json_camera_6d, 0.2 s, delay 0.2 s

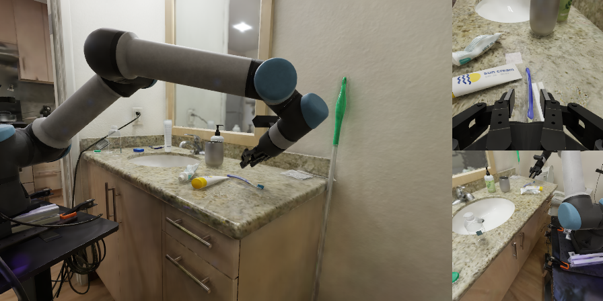R 76 41 743, -47 49 73, 82 -6 57, 34. Camera 230, 3 -99 -15
{"arm": {"position": [0.076, 0.041, 0.743], "rotation": [-0.327, -0.867, 0.376, 0.822, -0.065, 0.566], "gripper": 0.034}}

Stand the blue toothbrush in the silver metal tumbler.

{"arm": {"position": [0.077, 0.048, 0.744], "rotation": [-0.330, -0.868, 0.372, 0.818, -0.065, 0.572], "gripper": 0.034}}
